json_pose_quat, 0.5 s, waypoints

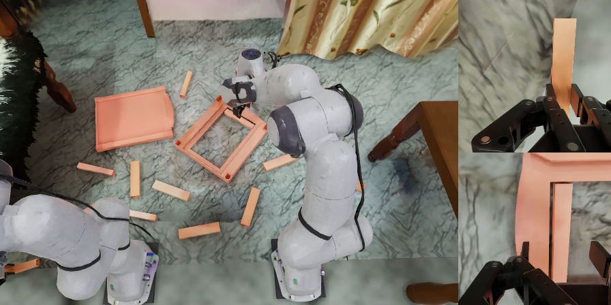R 611 -133 73, 1 1 -100, -78 62 -1, 69. L -29 693 77, 6 -7 -100, -95 -30 -4, 22. Camera -129 -30 1114, 46 -3 -89, -3 -100 2
{"right": {"position": [0.611, -0.133, 0.073], "rotation": [0.008, -0.436, 0.900, 0.000], "gripper": 0.069}, "left": {"position": [-0.029, 0.693, 0.077], "rotation": [0.008, 0.806, -0.590, 0.045], "gripper": 0.022}}

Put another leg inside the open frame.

{"right": {"position": [0.576, -0.167, 0.091], "rotation": [0.000, -0.440, 0.898, 0.003], "gripper": 0.080}, "left": {"position": [-0.044, 0.633, 0.140], "rotation": [0.004, 0.837, -0.548, 0.005], "gripper": 0.000}}
